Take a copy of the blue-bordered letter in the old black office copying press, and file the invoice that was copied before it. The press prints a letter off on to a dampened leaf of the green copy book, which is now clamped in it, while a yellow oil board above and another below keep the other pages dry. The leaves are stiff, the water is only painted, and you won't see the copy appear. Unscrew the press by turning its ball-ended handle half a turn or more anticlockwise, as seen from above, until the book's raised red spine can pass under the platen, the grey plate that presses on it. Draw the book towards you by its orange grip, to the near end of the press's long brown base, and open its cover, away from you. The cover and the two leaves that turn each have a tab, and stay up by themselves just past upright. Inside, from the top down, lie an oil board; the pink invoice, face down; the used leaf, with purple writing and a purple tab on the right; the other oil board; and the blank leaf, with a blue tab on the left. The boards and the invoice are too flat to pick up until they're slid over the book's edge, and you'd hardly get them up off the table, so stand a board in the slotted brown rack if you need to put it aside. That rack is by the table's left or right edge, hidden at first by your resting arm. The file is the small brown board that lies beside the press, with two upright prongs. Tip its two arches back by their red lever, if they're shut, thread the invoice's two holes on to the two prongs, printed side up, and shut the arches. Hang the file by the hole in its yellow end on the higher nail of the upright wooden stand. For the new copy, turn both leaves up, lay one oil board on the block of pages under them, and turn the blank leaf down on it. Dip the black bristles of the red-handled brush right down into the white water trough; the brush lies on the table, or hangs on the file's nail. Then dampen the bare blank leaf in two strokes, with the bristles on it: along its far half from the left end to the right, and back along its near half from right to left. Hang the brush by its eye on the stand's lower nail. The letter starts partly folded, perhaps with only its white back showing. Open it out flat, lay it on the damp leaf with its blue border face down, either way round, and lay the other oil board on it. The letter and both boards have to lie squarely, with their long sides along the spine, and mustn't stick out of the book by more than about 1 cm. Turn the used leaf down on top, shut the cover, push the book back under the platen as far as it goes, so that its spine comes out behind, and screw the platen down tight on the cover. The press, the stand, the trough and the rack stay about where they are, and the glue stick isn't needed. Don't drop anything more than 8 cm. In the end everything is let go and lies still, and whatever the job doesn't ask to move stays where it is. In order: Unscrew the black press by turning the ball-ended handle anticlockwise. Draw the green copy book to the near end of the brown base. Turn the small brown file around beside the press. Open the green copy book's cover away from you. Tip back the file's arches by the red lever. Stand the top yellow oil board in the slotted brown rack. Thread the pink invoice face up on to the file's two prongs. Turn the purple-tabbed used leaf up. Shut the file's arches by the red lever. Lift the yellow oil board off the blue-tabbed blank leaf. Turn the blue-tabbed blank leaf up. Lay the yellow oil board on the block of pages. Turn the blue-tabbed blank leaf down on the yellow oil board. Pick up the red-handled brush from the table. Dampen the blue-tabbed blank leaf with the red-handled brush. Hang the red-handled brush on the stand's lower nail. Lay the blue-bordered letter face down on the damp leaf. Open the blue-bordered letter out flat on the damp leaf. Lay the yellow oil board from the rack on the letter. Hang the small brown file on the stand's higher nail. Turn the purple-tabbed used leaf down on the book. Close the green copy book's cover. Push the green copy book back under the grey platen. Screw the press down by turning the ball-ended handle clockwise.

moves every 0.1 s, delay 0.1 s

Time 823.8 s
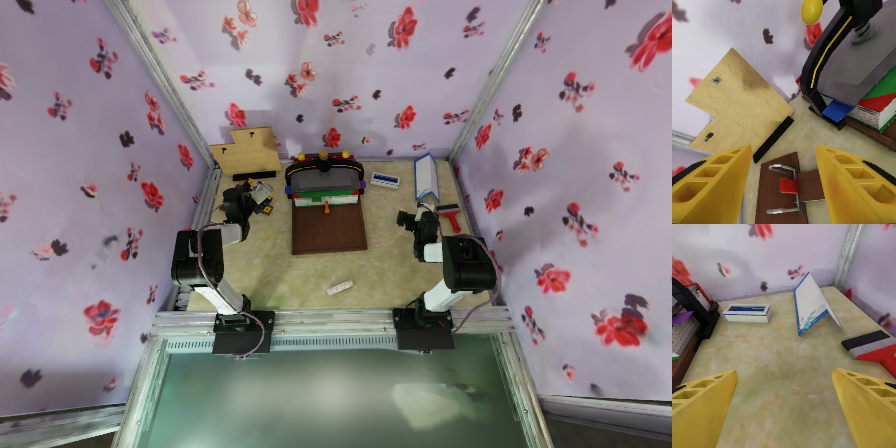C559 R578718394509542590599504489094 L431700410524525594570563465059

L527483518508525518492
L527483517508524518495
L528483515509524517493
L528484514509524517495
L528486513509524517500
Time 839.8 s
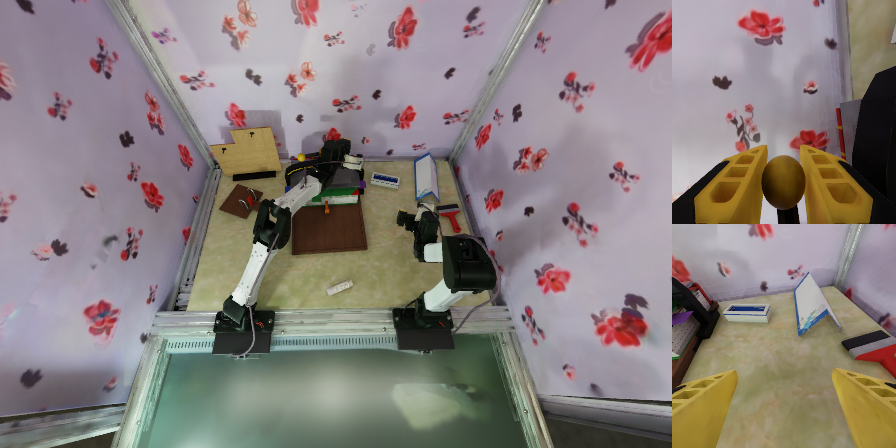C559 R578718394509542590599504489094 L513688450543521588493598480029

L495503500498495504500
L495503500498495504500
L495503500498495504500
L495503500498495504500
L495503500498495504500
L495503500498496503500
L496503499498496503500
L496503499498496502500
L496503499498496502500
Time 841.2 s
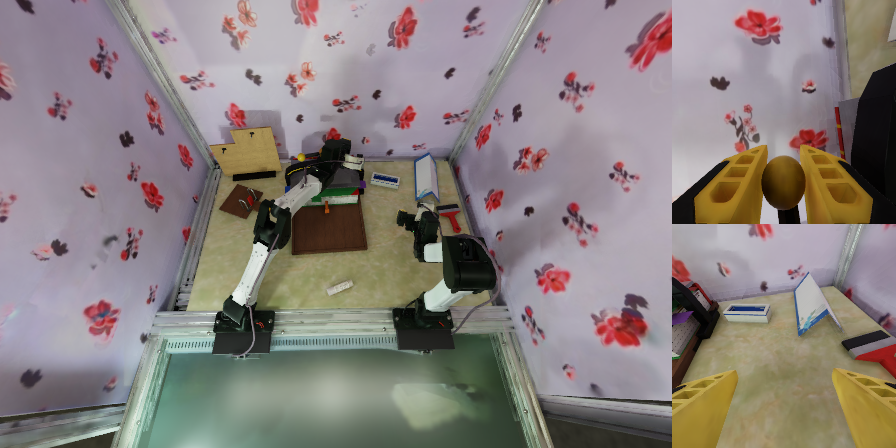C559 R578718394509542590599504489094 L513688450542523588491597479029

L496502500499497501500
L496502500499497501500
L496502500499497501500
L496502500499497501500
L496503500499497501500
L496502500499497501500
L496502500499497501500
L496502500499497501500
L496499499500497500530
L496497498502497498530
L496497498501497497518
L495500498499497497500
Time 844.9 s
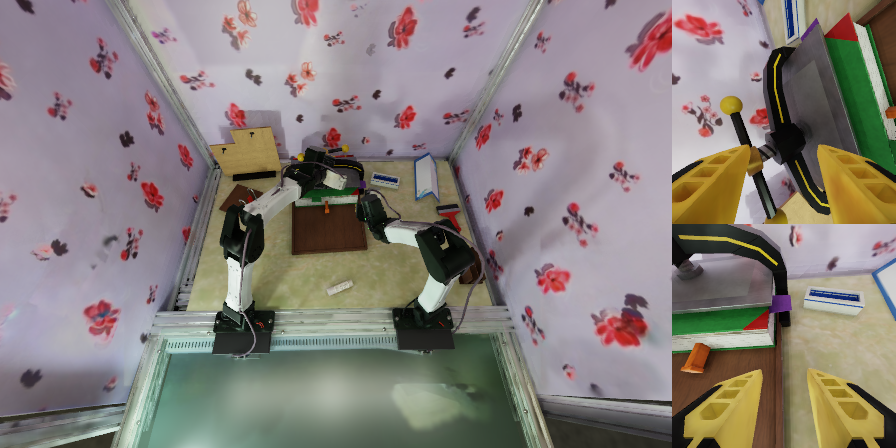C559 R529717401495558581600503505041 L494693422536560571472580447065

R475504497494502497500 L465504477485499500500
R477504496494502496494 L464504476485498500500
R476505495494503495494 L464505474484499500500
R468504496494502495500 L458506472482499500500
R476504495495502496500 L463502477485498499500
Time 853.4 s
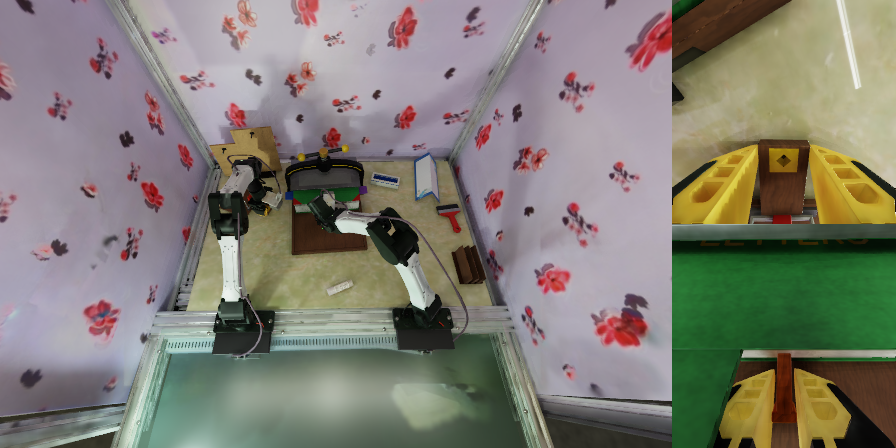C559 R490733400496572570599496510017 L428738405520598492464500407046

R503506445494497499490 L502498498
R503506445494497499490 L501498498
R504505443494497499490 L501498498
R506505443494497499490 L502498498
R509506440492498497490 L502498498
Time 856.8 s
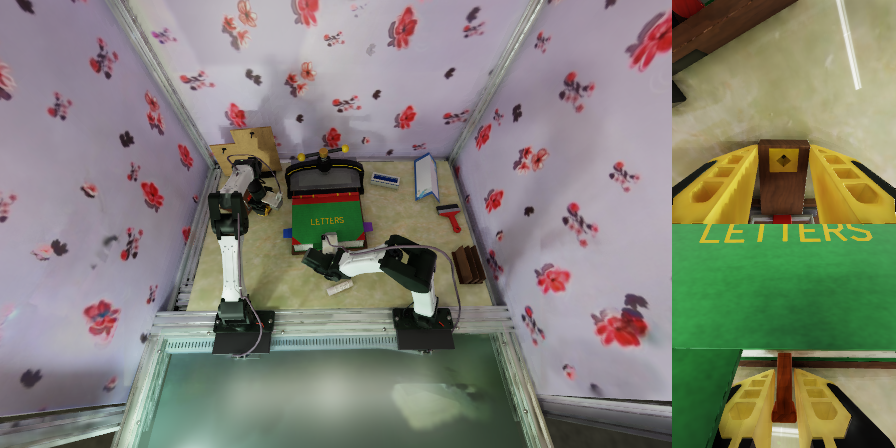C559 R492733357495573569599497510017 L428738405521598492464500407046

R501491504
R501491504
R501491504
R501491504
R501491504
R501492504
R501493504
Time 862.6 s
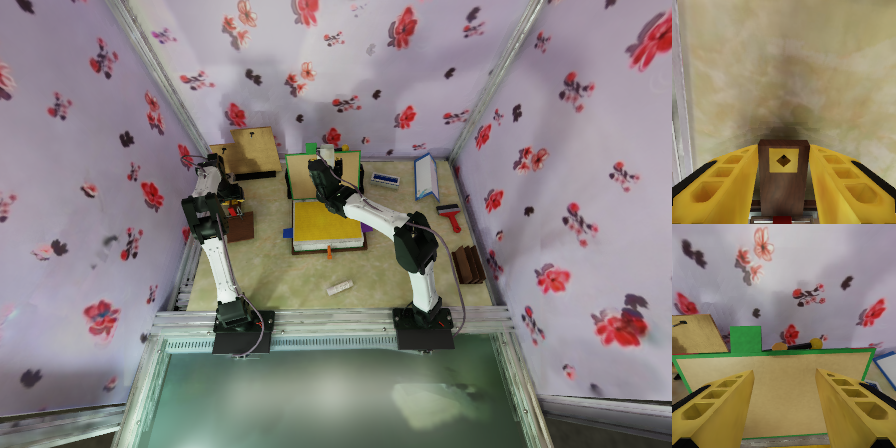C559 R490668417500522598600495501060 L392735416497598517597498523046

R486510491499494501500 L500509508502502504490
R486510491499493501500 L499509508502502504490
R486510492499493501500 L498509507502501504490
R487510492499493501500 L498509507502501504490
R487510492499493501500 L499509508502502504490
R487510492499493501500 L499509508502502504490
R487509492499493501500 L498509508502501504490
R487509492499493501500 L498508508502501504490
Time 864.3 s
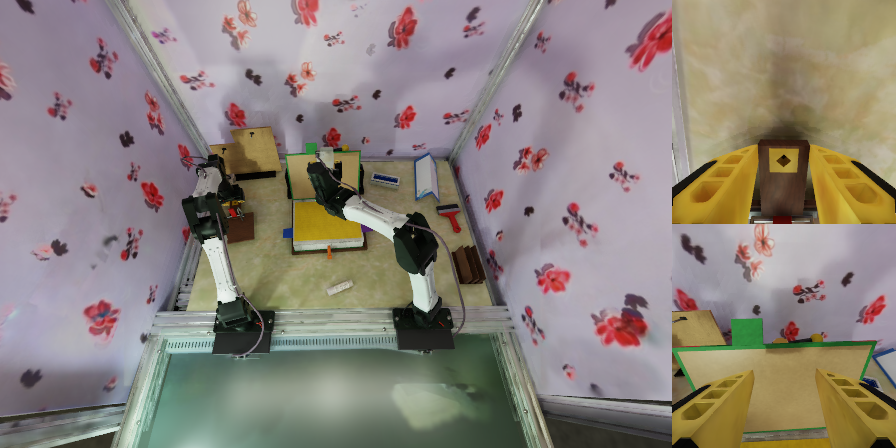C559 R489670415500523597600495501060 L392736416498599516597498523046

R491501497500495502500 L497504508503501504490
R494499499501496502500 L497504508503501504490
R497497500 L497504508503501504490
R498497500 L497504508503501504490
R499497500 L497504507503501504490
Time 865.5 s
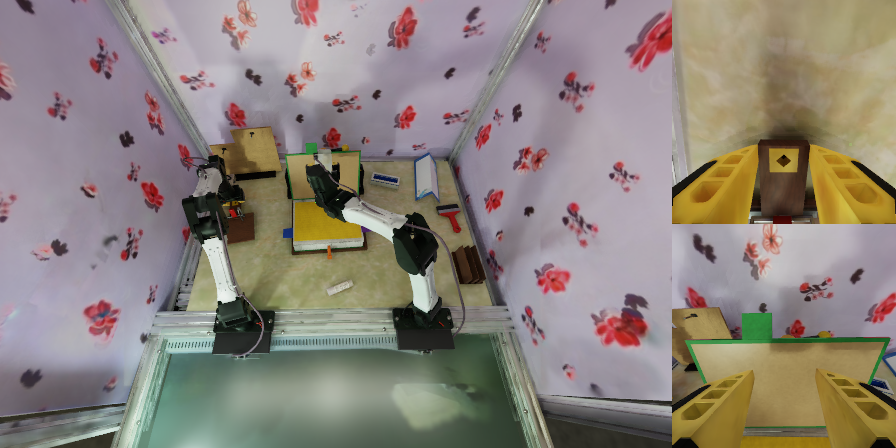C559 R487671414495523597600497506060 L391737416497598517597499523046

R525523497493492520495 L500481501501501502515
R529522499492491525495 L500473503503501503515
R528519499493491527494 L500461502503501503518
R524517496493490528500 L500447502504501503506
R511509497496491522500 L500447504505501503500
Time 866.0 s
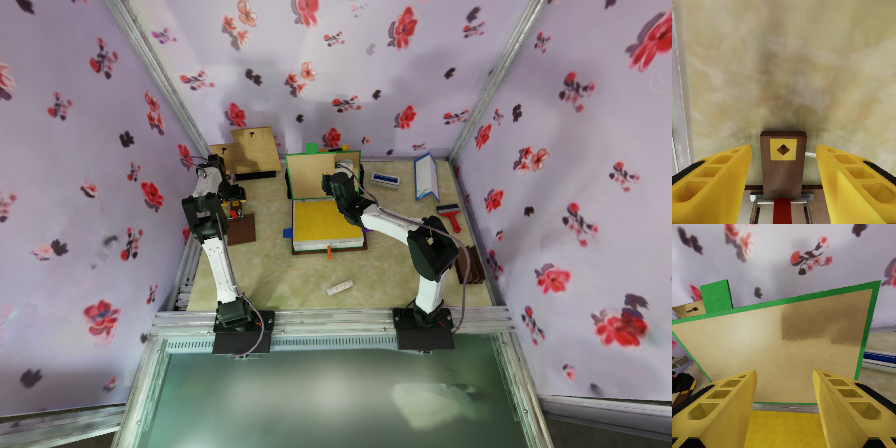C559 R499682410481532593597519513054 L391735416497599517597499523062

R511508497496491522500 L500443501506501503505
R514510496495491523500 L501439497505501503505
R513509497496492518500 L501443498505501503500
R517510498495493520494 L502453492513501505471
R517511497495491522494 L504468481519501506471
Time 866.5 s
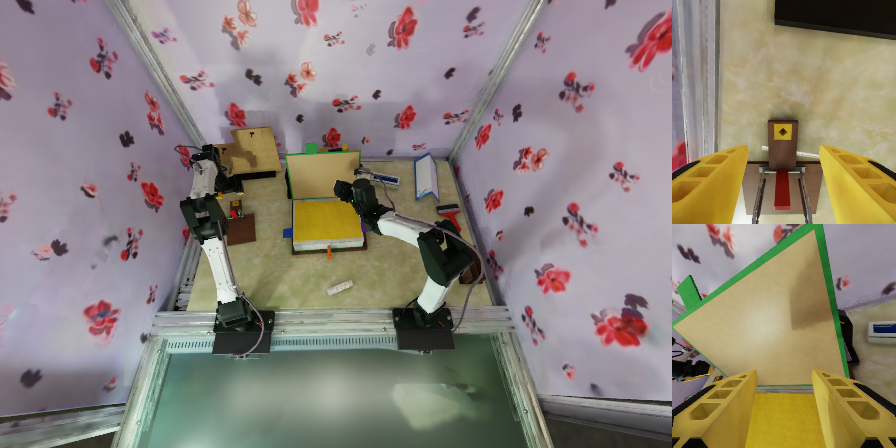C559 R508689408467534588589543517052 L391723417496598519597499523061

R522516494494490525494 L505470473526501508460
R526517496493490526500 L501459486535501510473
R514507497496491520500 L496457508534501510486
R510504497497490520500 L496459509535501509484
R511505496497490521500 L497466501534501509485
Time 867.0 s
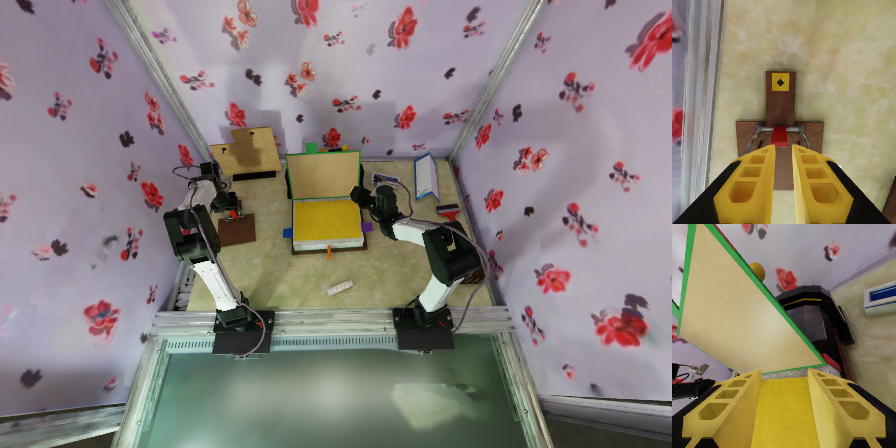C559 R520698406453533582573566515045 L396719399492594534597500523008

R511509495497491518500 L500474492528501508500
R518517495494491519500 L498474498531501508500
R519523494493490521500 L495474508536501509500
R523532490490488523500 L495477510530501508500
R523537486488488523500 L493471518524501506500
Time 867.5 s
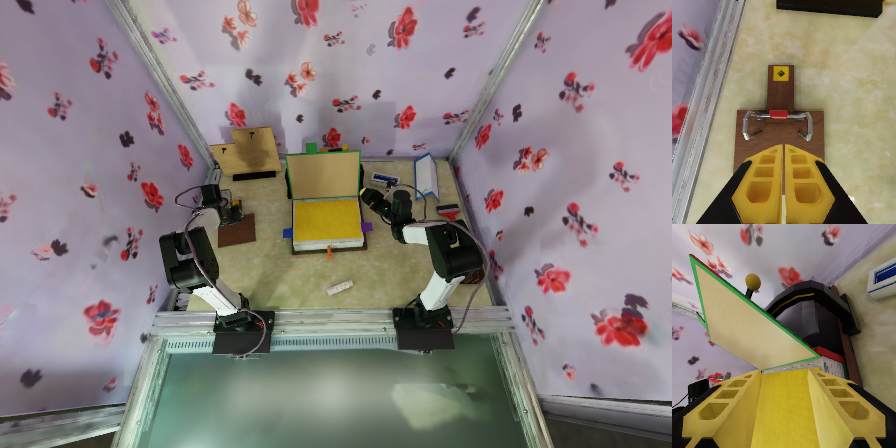C559 R528701403440524576554583515045 L399722388487583554597501523000

R511523488492489517500 L492463527521502505500
R506516486494489516500 L493466523517502505500
R505514485495489515500 L494470517514501504500
R507521484493490515500 L495473514512501503500
R507521488493493510500 L496473513511501503500
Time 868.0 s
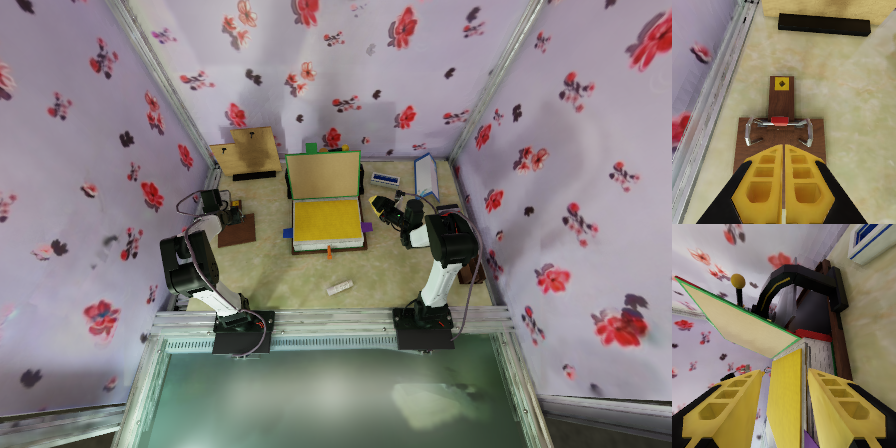C559 R535708399429518568532594510045 L398720390485578561597501523000

R503516488494494509500 L496474512511501503500
R501512488495494508500 L496474512511501503500
R503516488494495507500 L496474512511501503500
R504519489493496506500 L496474512511501503500
R504518490494496505500 L496474512511501503500
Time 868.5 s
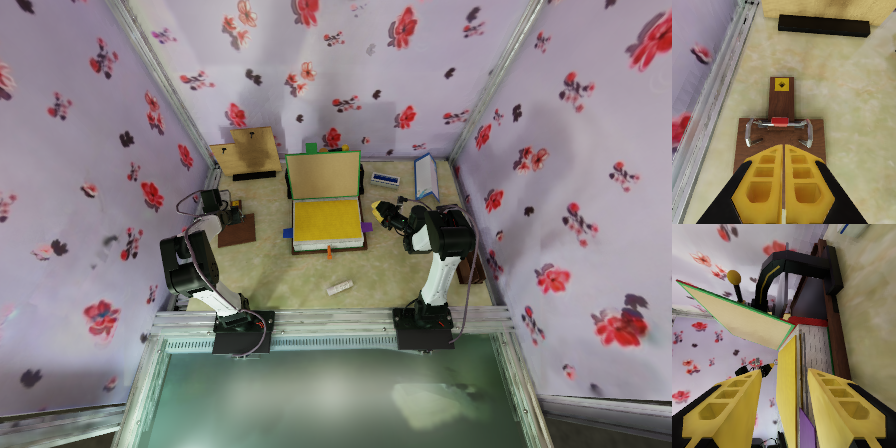C559 R537711395423513563521598505045 L398720391485577562597501523000

R504518491494496505500 L496477511510501503500
R504519491494496505500 L497484508507501502500
R504519491494497504500 L498493505503501501500
R503517493495497503500 L500498502
R502514495496498502500 L500499502
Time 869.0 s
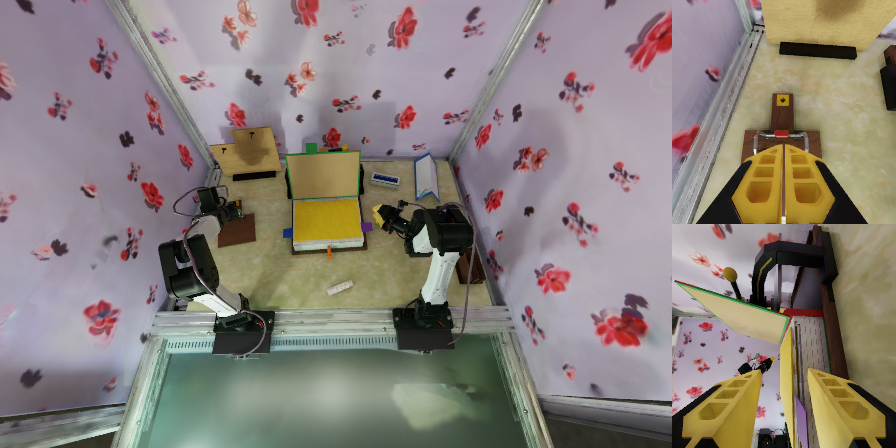C559 R538713392420511559515599502045 L397714393483571568597501523000

R502513497497499501500 L499499502
R503514498497499500500 L499499502
R503515498496500500500 L500499502
R503516498496500500500 L500499502
R503516498496500500500 L499499502
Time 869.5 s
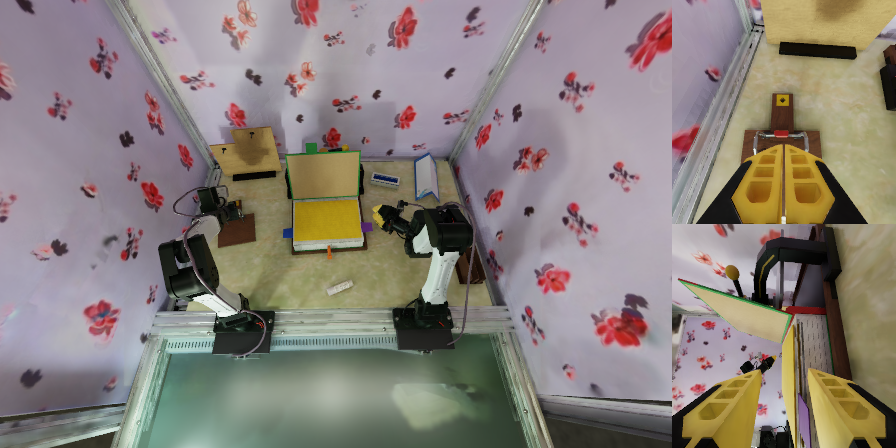C559 R537712392420510559514599503045 L397714393484571568597501523000

R503516499496500500500 L499499502
R503517498495500500500 L499499502
R503517498495500500500 L500499502
R503517498495500500500 L499499502
R503517498496500499500 L499499502
R503517498496500499500 L499499502
R503517498496500499500 L500499502
R503517499496500499500 L500499502
R503517499496500499500 L500499502
R503514499496500499500 L500499502
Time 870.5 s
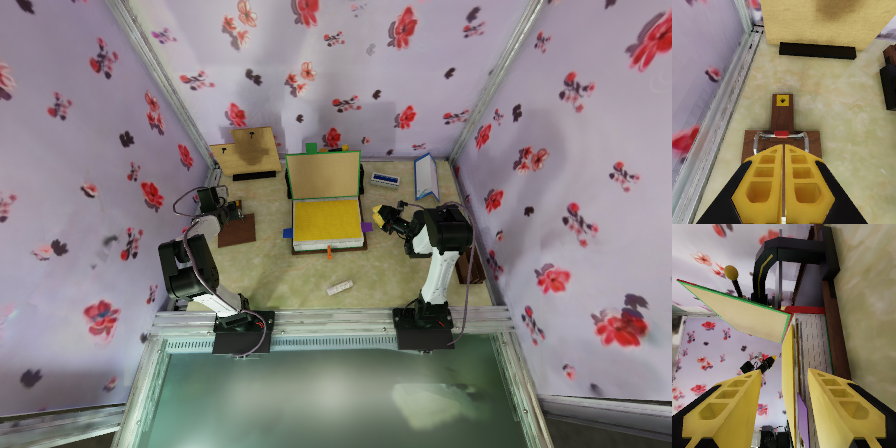C559 R537713392420510559514599502045 L397714393484571568597501523000

R503512499
R503511499
R503511499
R503512499
R503511499
R502511499
R502512499
R502511499
R502511499
R502512499
R503512499 L498512503
R502511499 L497523506
R502511499 L496532506
R502511499 L496538502498499500500
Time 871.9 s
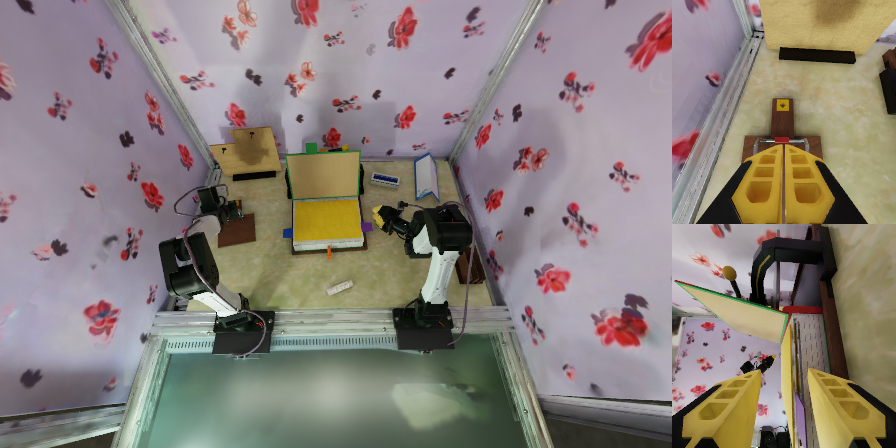C559 R538713392420510559514599501045 L397715396483569570598501522000

R502511499 L497538498497498499500
R502512499 L496537497498498499500
R502511499 L497526503498498499500
R502510499 L498516508497497499500
R501508499 L499517507494497499500
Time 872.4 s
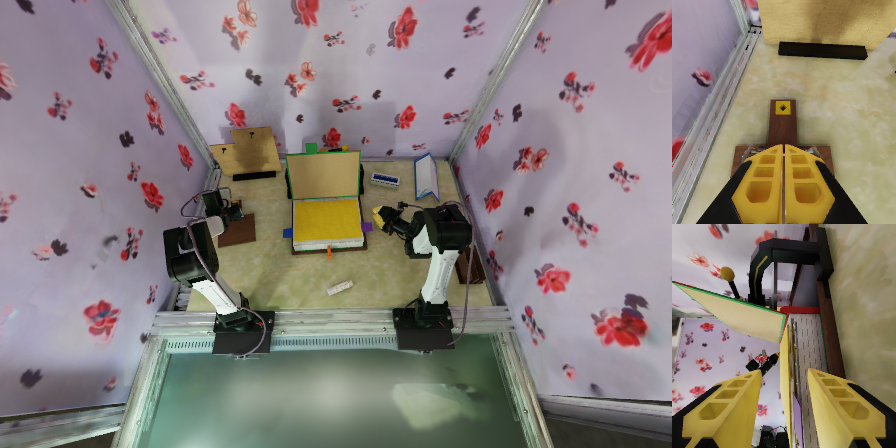C559 R538714392420511559514599501045 L395723399483568572598501522000

R501508499 L499516508494497499500
R501508499 L498516505494496498500
R501508499 L499517504493496498500
R501506499 L500517505493496498500
R500504499 L500517505493496498500
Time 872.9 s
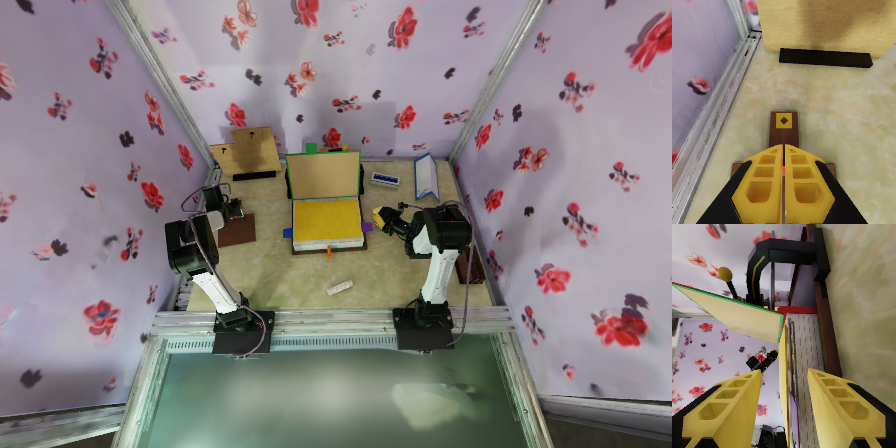C559 R538716391420512559514599500045 L394723405483567572597501522000

L501517500493497499500
L502518495493497499500
L501502490494497499500
L501486488496497500500
L501477487496497500500
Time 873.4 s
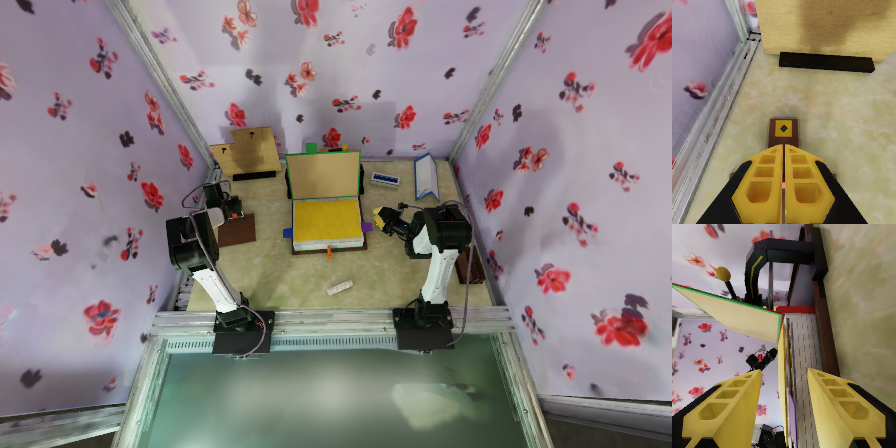C559 R538716391420512559515599499045 L393724408483568572597500523000

L501468486498497500500
L500465487
L500470485497498500500
L501484485495498499500
L501494487495498499500
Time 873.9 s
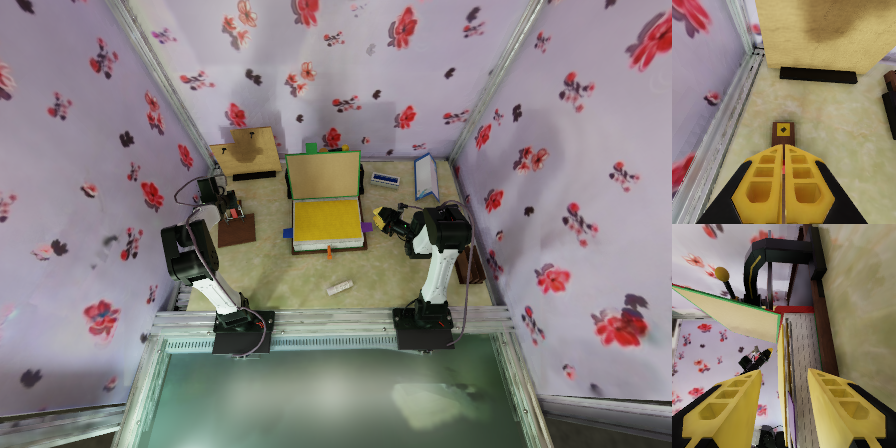C559 R538716391420512559515599499045 L394712406483566573597501523000

L501504487494498499500
L501507487494499499500
L501508486495499500500
L501510486495499500500
L501511485495500500500
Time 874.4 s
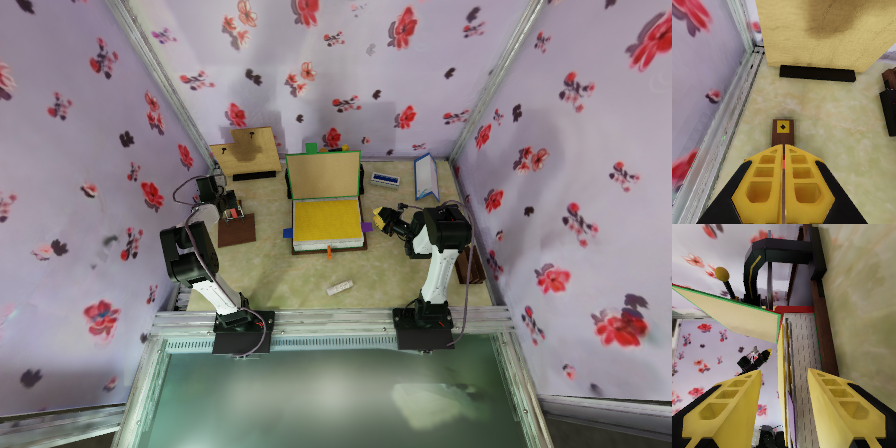C559 R538716391420512559515599499045 L394711405483568572597501523000

L501511485495499500500
L501510486495499499500
L501509487496499499500
L501508487496499499500
L501508487496499499500
L501508487496499499500
L500508487496499499500
L501508487496499499500
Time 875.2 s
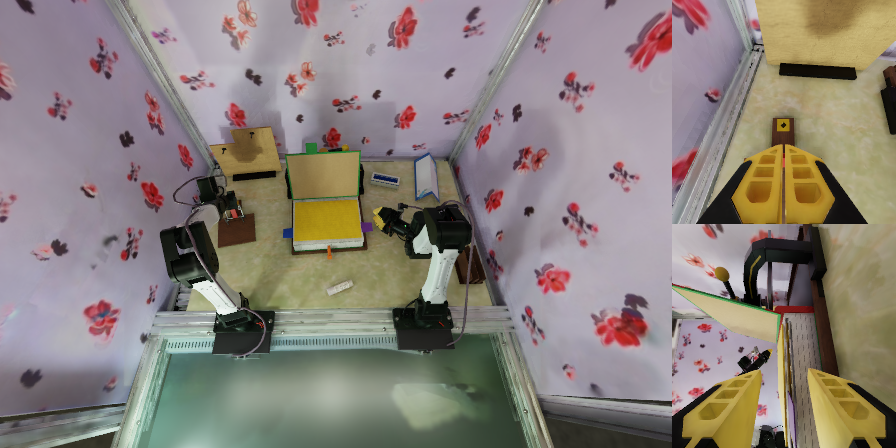C559 R538716391420512559515599499045 L394712405483568571598501522000

L500507489496499499500
L501505490497499500500
L501504491497499500500
L501505490497499500500
L501504491497499500500
L500504491497499500500
L500504491
L501504491
L501504491
L500504491
L501503491
L501504491
L501503491
L500504491
L500504491
L500504491
L501504491
L501507491500500501500
L500509491504500502500
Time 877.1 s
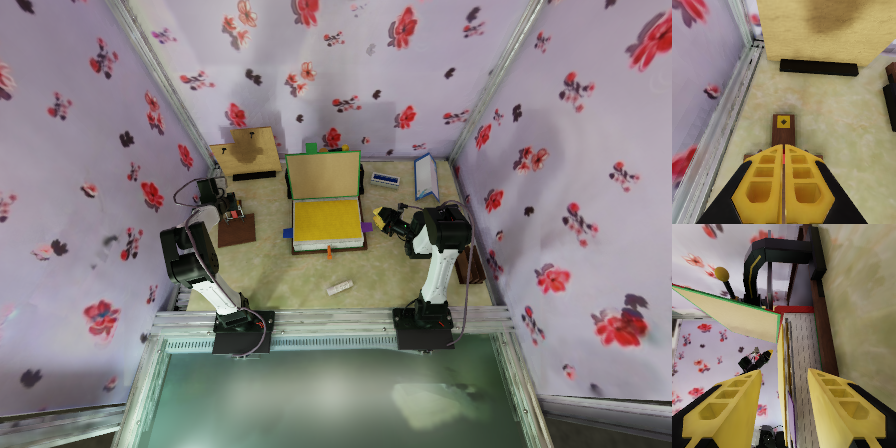C559 R538716391420512559515599499045 L394714403483569570597501522000

L501522489502500501500
L500528491502500501500
L499518497
L499516503
L499518508
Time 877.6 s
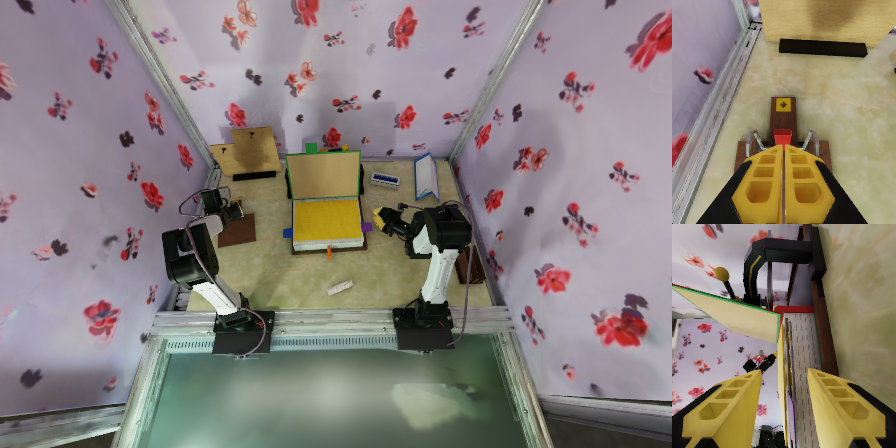C559 R538716391420512559515599499045 L396721398483569570598501522000

L497514515502499500500
L497510520503499500500
L497507520503499500500
L497503522504499501500
L497505521503498501500
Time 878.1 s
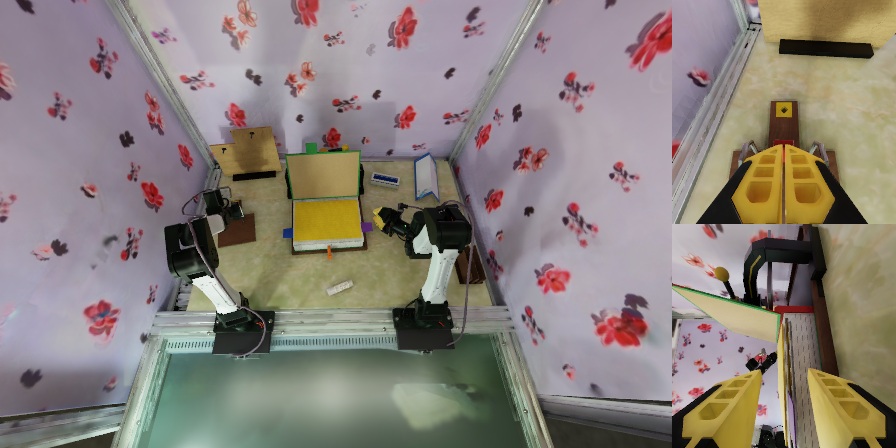C559 R538716391420512559515599499045 L395724401483568571598501522000

L497509519502498500500
L497511517
L499511516
L499509513
L500509510
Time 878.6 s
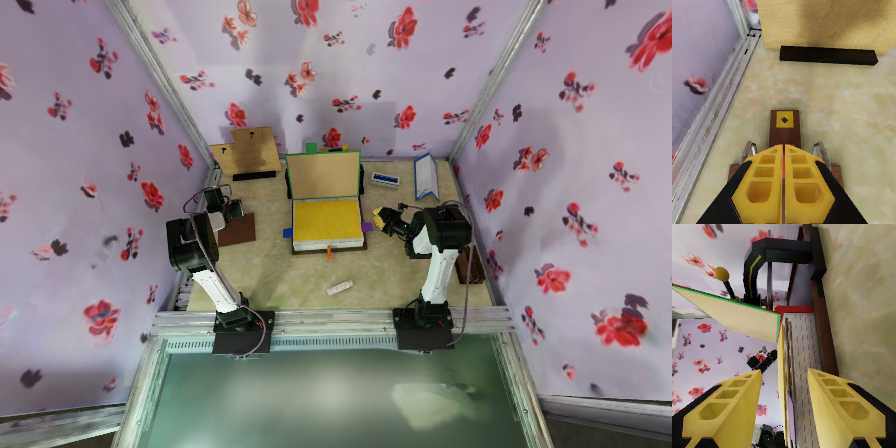C559 R538716391420512558515599499045 L393726406482566573598502522000

L503505494497498499500
L505502479494498498500
L504483480496499498500
L502463484499499499500
L501450491
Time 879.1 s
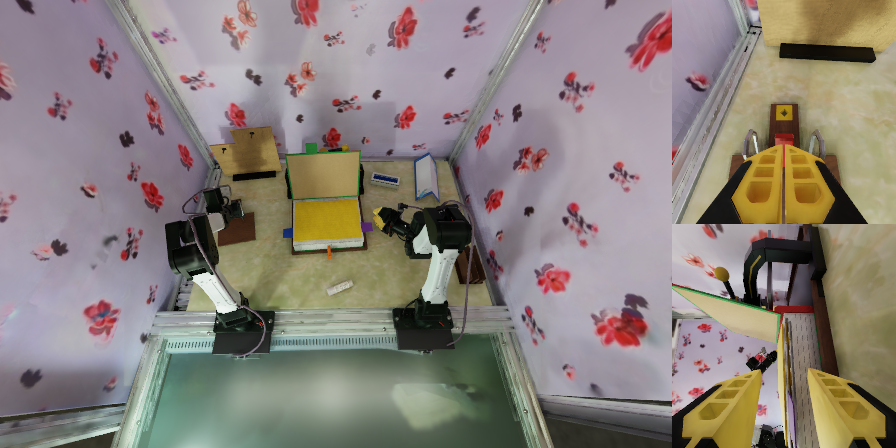C559 R538716391420512558515599499045 L394723403483567572598501522000

L501449493
L514467492495507500514
L526486489491515501510
L536505485487522501515
L541511484486526502507
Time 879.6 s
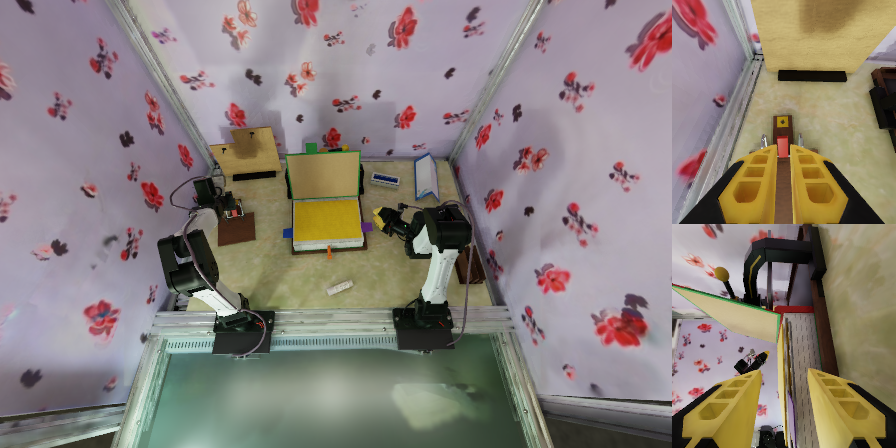C559 R538716391420512558515599499045 L396707401485566574599503516011

L544509485487529502514
L544504486489530502510
L542499488492530502515
L541496489493530502510
L543494490494531502515
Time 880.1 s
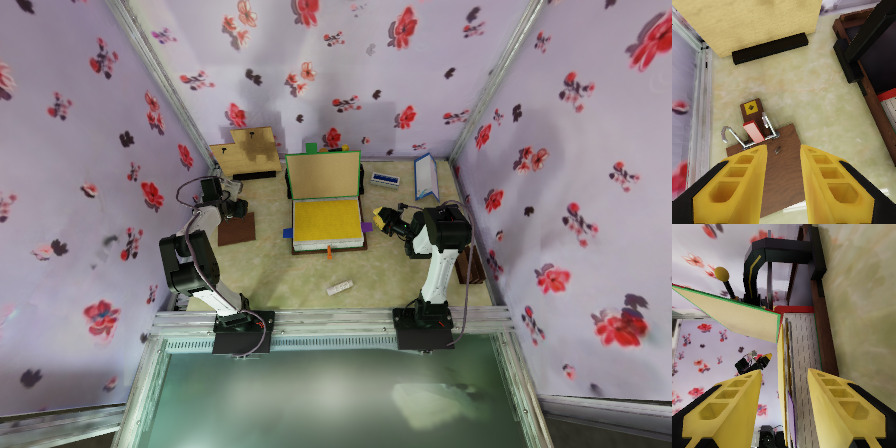C559 R538716391420512558515599499045 L410712396506576564598506484033

L543493490494531502510
L545495489494531501515
L546498487493531500510
L546501484492531500515
L547504483491530500510
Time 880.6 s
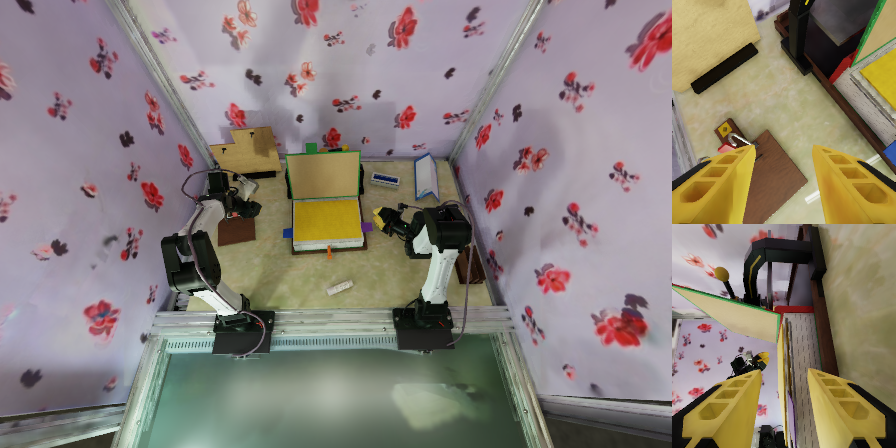C559 R538716391420512558515599499045 L423708394524578557586510450056

L547507481490530500514
L547510479489530500510
L545510477489530500507
L543509476489530500500
L532509480490522499500
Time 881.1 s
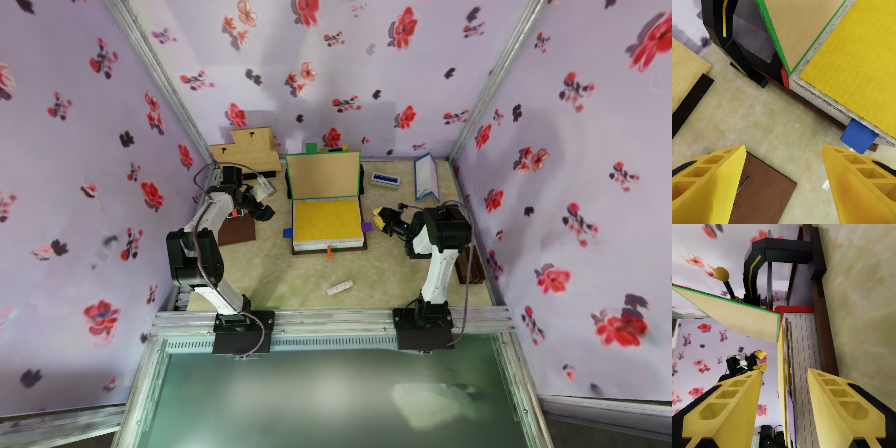C559 R538716391420512558515599499045 L438706390539581543563511423073

L529509480490521499500
L526510479489520499500
L526509480490519499500
L525510480490519499500
L522510480490518499500
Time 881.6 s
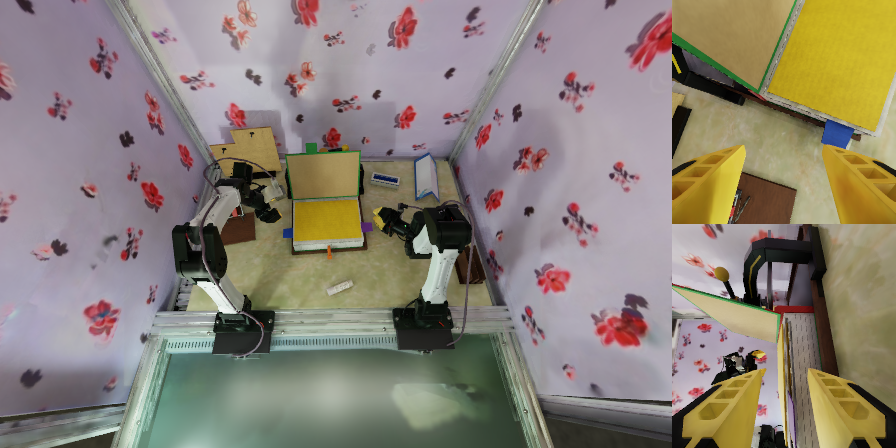C559 R538716391420512558515599499045 L447706387546583531542510410074

L519510482490516499500
L518510483490515499500
L515510483490512499500
L514512484490514499500
L513514483489517499500
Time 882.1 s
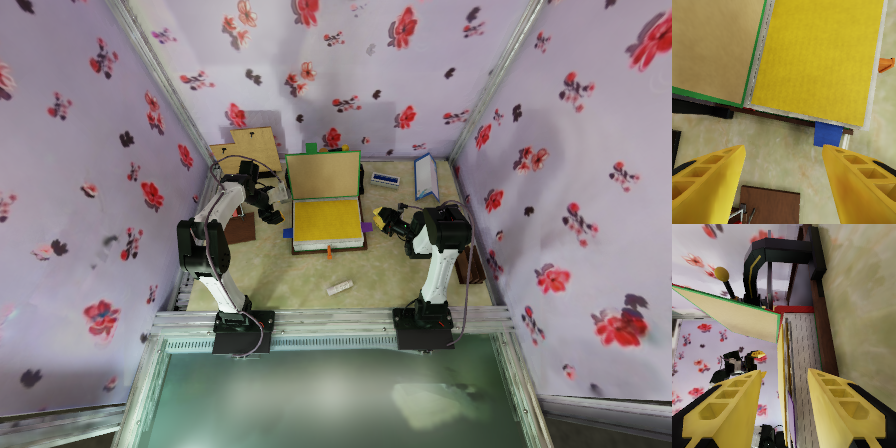C559 R538716391420512558515599499045 L451706385549585522526510404074

L513514484489519499500
L512513483489515499500
L511510482490510498500
L509508482490506498500
L509507485490504498500
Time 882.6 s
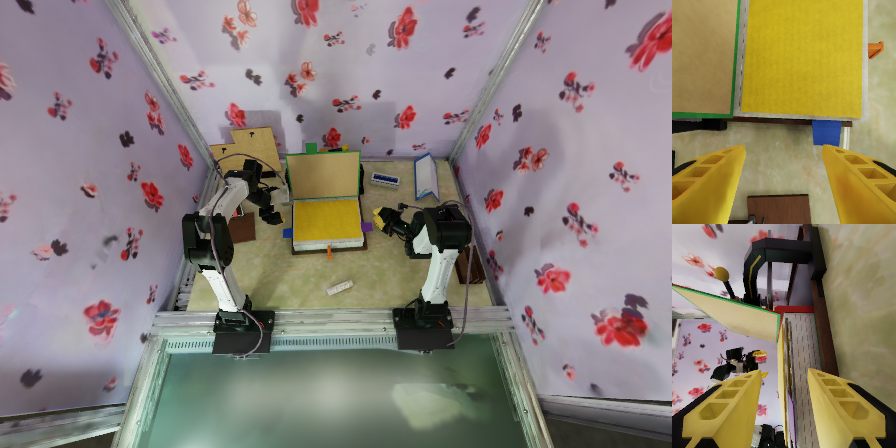C559 R538716391420512558515599499045 L452708384550586514512509401074

L508507485490503498500
L508506486490502498500
L509507486490502498500
L509507486490502498500
L509507486490502498500
L508507487490502498500
L508507487490502498500
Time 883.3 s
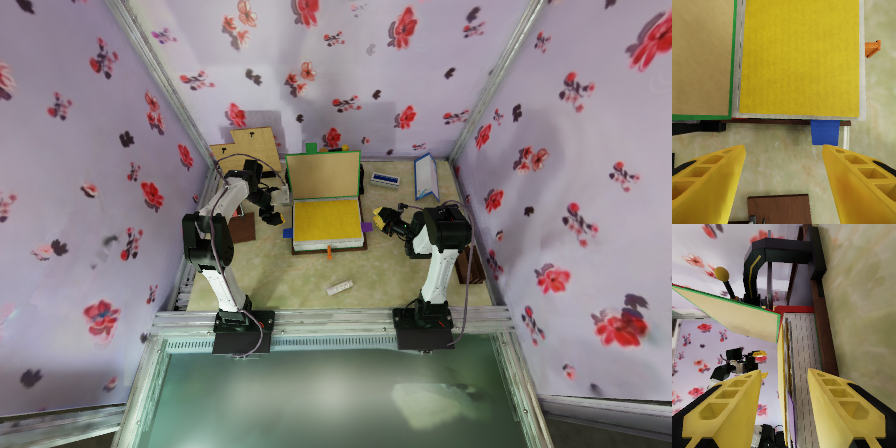C559 R538716391420512558515599499045 L452708384550586512510508401074

L507506488491502498500
L505505488492501498500
L505505489493501498500
L505505490493501498500
L505505489493501498500
L505505489493501498500
L505505489493501498500
L504505490493501498500
L504505490493501499500
